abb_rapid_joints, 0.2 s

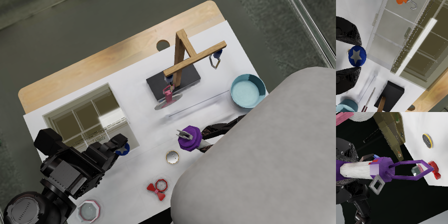R joints 17 -30 32 -73 142 28 -65, 172 -47 185, 19 98 3, -87 15 46, 30. L joints 4 64 -36 -122 131 13 48, 261 161 175, 15 -38 -91, 46 -79 41, 43. Camera 157 65 1023, 16 -8 -98, -44 -90 0
T_ROB_R: MoveAbsJ [17.2,-30.5,32.3,-72.7,141.6,28.3,-64.8], vmax, fine, tool0;
T_ROB_R: g_MoveTo 29.8;
T_ROB_L: MoveAbsJ [3.7,63.7,-36.3,-122.1,131.4,13.4,48.4], vmax, fine, tool0;
T_ROB_L: g_MoveTo 43.0;

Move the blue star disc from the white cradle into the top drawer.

T_ROB_R: g_MoveTo 0.0;
T_ROB_L: MoveAbsJ [-1.3,59.9,-36.6,-115.8,138.0,13.7,57.2], vmax, fine, tool0;
T_ROB_L: g_MoveTo 29.9;
